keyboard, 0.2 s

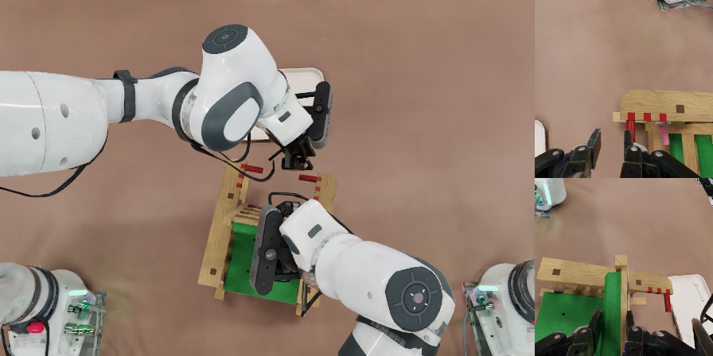R -20 739 174, -48 78 40, 15 -38 91, 26. L 63 803 338, 39 91 -16, -18 -9 -98, 24. Camera 1034, -2 94 35, 100 2 0

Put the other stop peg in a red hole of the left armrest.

R> x26 L> d1
